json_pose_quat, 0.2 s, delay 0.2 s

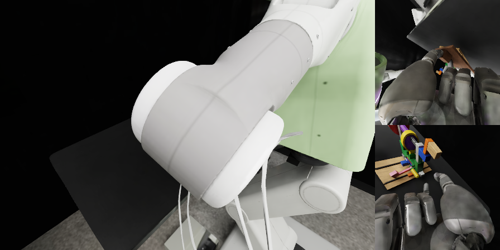R 424 -163 162, 67 68 -31, 51 -12 85, 29, tips -46 -77 197, -44 -113 198, -24 -79 96, -4 -83 91, 16 -88 80. L 229 175 99, 17 -60 -78, 98 13 12, 24, tips -43 78 196, -43 111 196, -25 76 99, -5 79 94, 14 82 85. Camera -67 610 564, 53 -62 -57, -76 -65 0
{"right": {"position": [0.424, -0.163, 0.162], "rotation": [0.091, 0.471, 0.657, 0.582], "gripper": 0.029, "thumb": [-0.046, -0.077, 0.197], "index": [-0.044, -0.113, 0.198], "middle": [-0.024, -0.079, 0.096], "ring": [-0.004, -0.083, 0.091], "little": [0.016, -0.088, 0.080]}, "left": {"position": [0.229, 0.175, 0.099], "rotation": [0.280, 0.639, 0.696, -0.172], "gripper": 0.024, "thumb": [-0.043, 0.078, 0.196], "index": [-0.043, 0.111, 0.196], "middle": [-0.025, 0.076, 0.099], "ring": [-0.005, 0.079, 0.094], "little": [0.014, 0.082, 0.085]}}

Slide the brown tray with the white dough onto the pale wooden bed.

{"right": {"rotation": [0.090, 0.472, 0.656, 0.583], "gripper": 0.031, "index": [-0.043, -0.113, 0.197]}, "left": {"position": [0.225, 0.139, 0.084], "rotation": [0.254, 0.656, 0.686, -0.184], "gripper": 0.000}}
